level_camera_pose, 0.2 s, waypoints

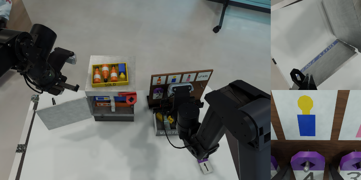R 142 672 460, -12 25 96, 99 0 12, 46. L -222 561 388, 8 97 22, 93 0 -36, 0. Camera 780, 1 82 58, 100 -1 0
R535668365488525596599500512046 L444640347508597522593500464000

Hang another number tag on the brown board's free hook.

R535669365488526596599500513046
